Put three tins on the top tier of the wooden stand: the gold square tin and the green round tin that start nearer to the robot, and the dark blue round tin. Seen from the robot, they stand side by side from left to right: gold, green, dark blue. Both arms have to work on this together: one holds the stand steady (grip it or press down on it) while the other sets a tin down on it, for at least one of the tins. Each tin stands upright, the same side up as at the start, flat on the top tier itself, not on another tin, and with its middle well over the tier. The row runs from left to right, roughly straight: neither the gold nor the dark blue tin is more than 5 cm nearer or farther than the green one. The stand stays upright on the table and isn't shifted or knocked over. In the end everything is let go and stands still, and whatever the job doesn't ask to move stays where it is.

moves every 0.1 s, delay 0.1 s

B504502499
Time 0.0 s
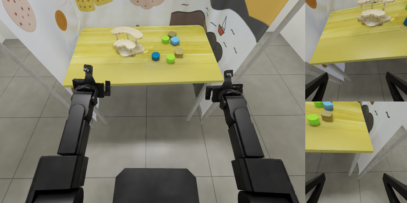C560 R580630347514553583598483494099e581605230 L435624351489549586599516504099e431605233

R498500501 B509504500
R498501501 B514505500
R498501501 B517507500
R498501501 B519508500
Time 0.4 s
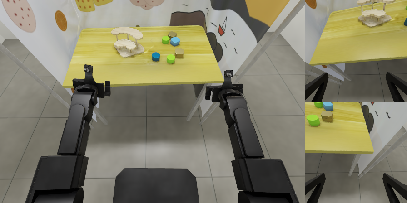C560 R580630349514553583598483494099e580605231 L434624353489549586599516504099e430605234

R498500501 B519508500
R498500501 B519508500
R498500501 B519508500
R498501501 B519508500
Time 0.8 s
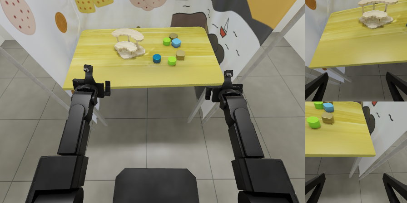C560 R576631352513553584598483496099e578606235 L430625354487549586599516505099e429606235

R498501501 B519508500
B519509500
B519509500
B519509500
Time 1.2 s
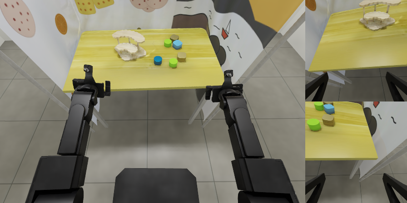C559 R577632351513553583598483495099e579607234 L432626354488549586599516504099e429606235

B519508500
B519508500
B519508500
B520508500
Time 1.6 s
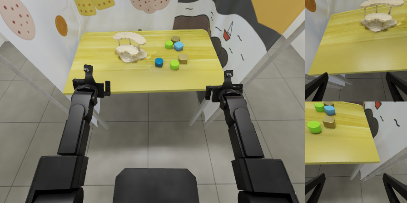C560 R578632350514553583598483495099e579607233 L432626354489549586599516504099e429606235

B520508500
B520508500
B519508500
B519509500
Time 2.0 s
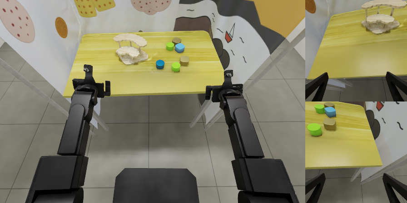C560 R579635351515553583598483493099e578610234 L434629357490549586599516502099e428609238

B519509500
B519509500
B519508500
B519508500
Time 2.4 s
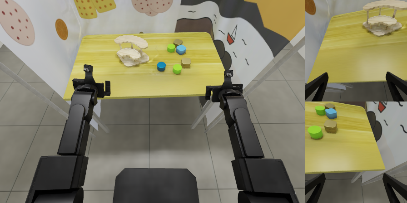C559 R581630349513553583598483495099e582605231 L435624352488549586599516504099e432605233

B519508500
B519508500
B519508500
B519508500
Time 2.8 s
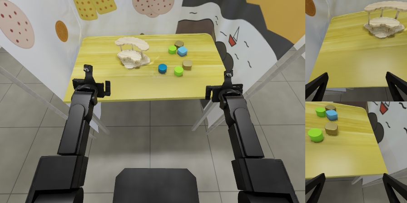C560 R580633348514553583598483495099e581608231 L434627351488549586599516504099e431607233

B519508500
B519508500
B519509500
B519509500
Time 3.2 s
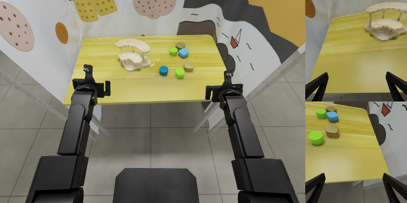C560 R579632347514553583598483494099e579606229 L433626351489549586599516504099e429606232

B519509500
B520508500
B520508500
B520508500
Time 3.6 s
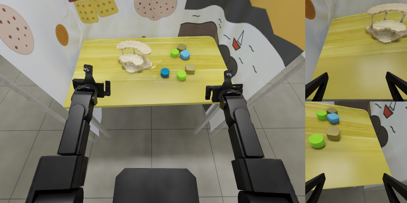C559 R578630351513553584598483496099e580604233 L432624353487549586599516505099e430604234

B519508500
B519508500
B519508500
B519508500
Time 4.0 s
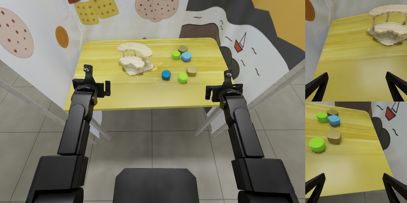C560 R578635352513553584598483496099e580610235 L433629354487549586599516505099e430610235

B519508500
B519509500
B519509500
B519509500
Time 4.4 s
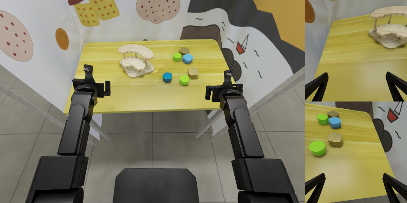C560 R581633346513553584598483495099e583607229 L435627348488549586599516505099e433607230

B519508500
B519508500
B519508500
B519508500
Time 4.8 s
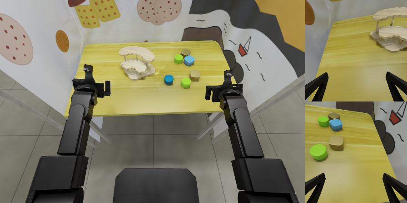C560 R580632349515553583598483494099e580607231 L435626354489549586599516503099e430606235

B519508500
B519508500
B519508500
B519509500
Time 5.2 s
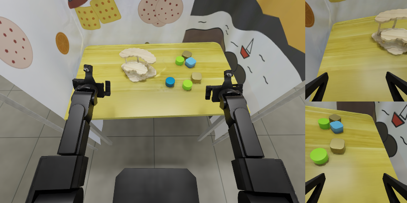C560 R579629349514553583598483494099e580604232 L434623353489549586599516504099e430604234

B519509500
B520509500
B520508500
B520508500
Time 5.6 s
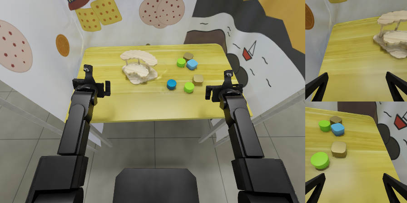C559 R580632351513553584598483496099e582607233 L434627352487549586599516505099e432607233

B519508500
B519508500
B519508500
B519508500
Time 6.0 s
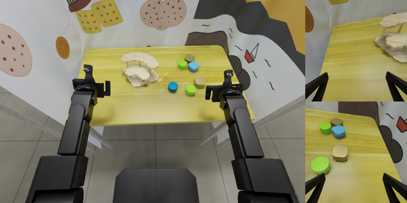C560 R579633347514553583598483495099e580608230 L433627350488549586599516504099e430608232

B519508500
B519509500
B519509500
B519509500
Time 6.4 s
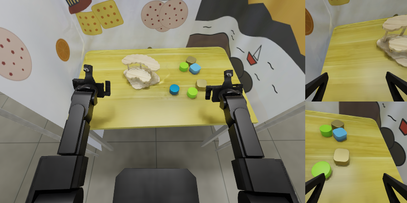C559 R580632351514553583598483494099e580607233 L434626354489549586599516504099e430607236

B519508500
B519508500
B519508500
B519508500
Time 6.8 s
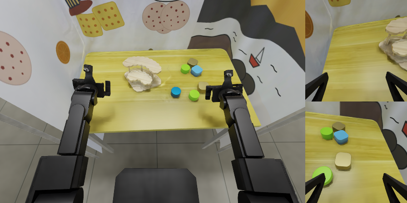C560 R576629350514553584598483495099e577603233 L430623353488549586599516504099e427603235

B519508500
B519508500
B519508500
B519508500
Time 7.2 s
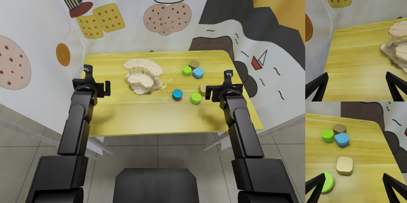C559 R578631348514553583598483494099e579605231 L432625352489549586599516504099e429605233

B520509500
B520509500
B520509500
B519508500
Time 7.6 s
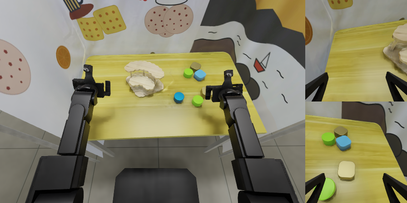C560 R578635353514553583598483495099e579609236 L432629357488549586599516504099e429609238

B519508500
B519508500
B519508500
B519508500
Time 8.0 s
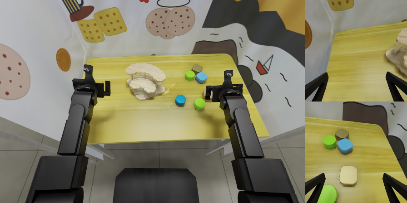C560 R577632352513553584598483496099e580607234 L432626353487549586599516505099e430607235

B519508500
B519508500
B519509500
B519509500
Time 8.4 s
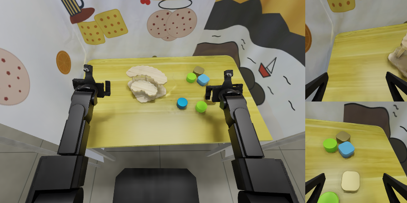C559 R576635352514553583598483495099e577609234 L431629355489549586599516504099e427609236

B519509500
B519508500
B519508500
B519508500
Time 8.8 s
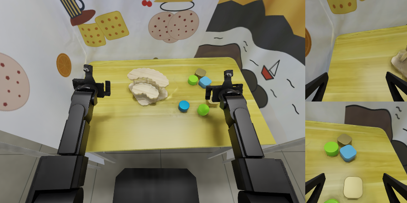C559 R580631354514553584598483495099e581606236 L434625357488549586599516504099e431606238

B519508500
B519508500
B519508500
B519508500
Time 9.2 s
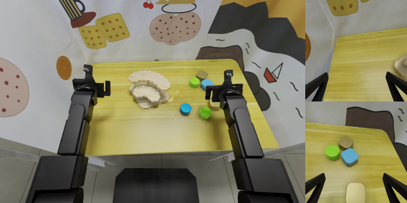C560 R578633347515553583598483494099e578608229 L432627352489549586599516503099e428608233

B519509500
B520509500
B520509500
B520508500
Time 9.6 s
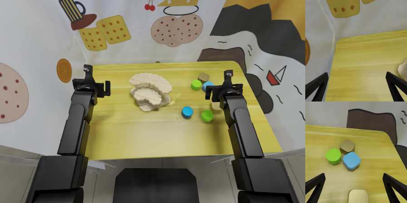C560 R579632349515553583598483494099e579606231 L433626354489549586599516503099e429606235

B515506500
B510504500
B505503500
hold
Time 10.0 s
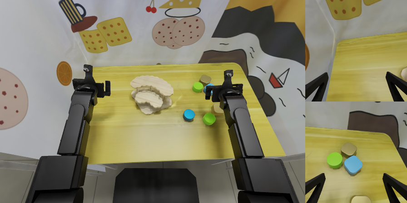C560 R581632348515553583598483494099e581607230 L436627352489549586599516503099e431607233

hold
hold
R498501498500499500486
R496502496499499500486
R491506493497497500493
